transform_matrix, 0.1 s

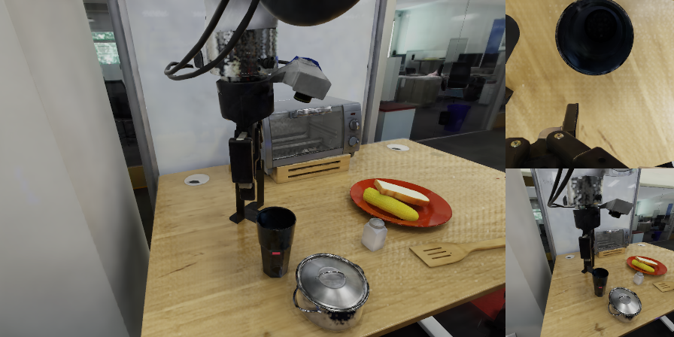R 571 280 225, 3 -9 -100, -62 78 -9, 85. Camera 311 525 414, 66 -62 -42, -70 -72 -3
matrix: -0.786 -0.617 0.034 0.571 -0.618 0.782 -0.086 0.280 0.026 -0.088 -0.996 0.225; gripper: 0.085

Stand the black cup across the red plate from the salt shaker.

matrix: -0.807 -0.587 0.061 0.553 -0.590 0.803 -0.081 0.264 -0.002 -0.101 -0.995 0.208; gripper: 0.088
